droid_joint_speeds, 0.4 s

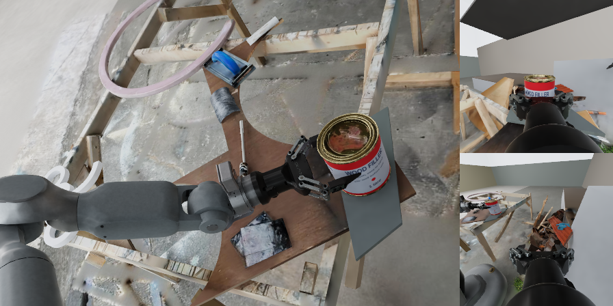R joints -124 38 109 93 42 -22 -74, 301 -564 144, 70 39 -59, 48 -88 -1, 101. L joints 151 24 -83 -109 -75 -32 -1, 527 97 95, 68 -73 -9, -73 -68 0, 101. Camera 207 -182 706, 30 63 -71, 47 -75 -46

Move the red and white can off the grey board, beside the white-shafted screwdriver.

[0.00, 0.00, 0.00, 0.00, 0.00, 0.00, 0.00, 0.00, -0.11, -0.09, -0.04, -0.11, -0.05, 0.14, 0.04, 0.41]
